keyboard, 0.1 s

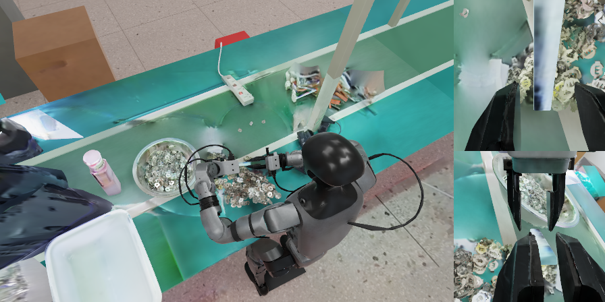R 81 879 513, -98 19 -1, -11 -57 82, 13. L -16 931 533, 33 76 56, 12 56 -82, 36. Camera 1050, 0 84 54, 100 0 0

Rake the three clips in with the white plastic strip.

R> x13 L> a3 r5 s4
